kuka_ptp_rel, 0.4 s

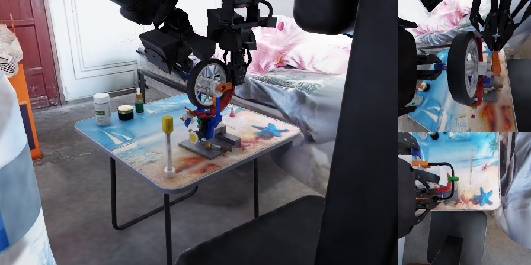R joints -92 -18 111 -113 76 -68 18, 290 -46 203, -1 1 -100, -100 3 1, 5. L joints -79 43 -111 -108 -35 -4 -34, 438 17 203, 30 -48 -83, 1 87 -50, 20. Camera -349 657 461, 69 -61 -40, -66 -75 0

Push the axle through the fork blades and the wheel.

R: PTP_REL {A1 -0.03, A2 -0.36, A3 0.04, A4 -0.19, A5 0.36, A6 0.02, A7 -0.14}
R: GRIP(0.0)
L: PTP_REL {A1 0.01, A2 0.25, A3 -0.02, A4 -0.31, A5 -0.31, A6 0.65, A7 -0.15}
L: GRIP(0.0)
